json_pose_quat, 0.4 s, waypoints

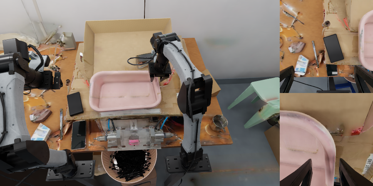R 368 -147 240, 3 12 -99, 5 -99 -12, 45. L 272 315 354, 44 1 -90, 0 -100 -1, 98. Camera -178 -35 910, 57 -3 -82, -5 -100 0
{"right": {"position": [0.368, -0.147, 0.240], "rotation": [0.062, -0.998, -0.024, -0.017], "gripper": 0.045}, "left": {"position": [0.272, 0.315, 0.354], "rotation": [0.004, -0.974, 0.002, -0.225], "gripper": 0.098}}

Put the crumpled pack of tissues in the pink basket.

{"right": {"position": [0.340, -0.218, 0.270], "rotation": [0.071, -0.996, -0.043, -0.034]}}
